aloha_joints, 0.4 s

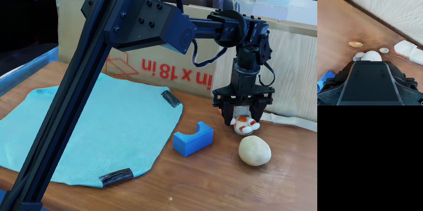R joints -14 41 -20 1 69 -46, 423 -98 24, 2 1 -100, 53 -85 0, 40. Camera -129 -227 426, 73 38 -57, 46 -89 0
[-0.237, 0.711, -0.352, 0.022, 1.205, -0.799, 0.72]

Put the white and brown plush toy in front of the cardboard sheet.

[-0.234, 0.725, -0.347, 0.022, 1.200, -0.796, 1.00]
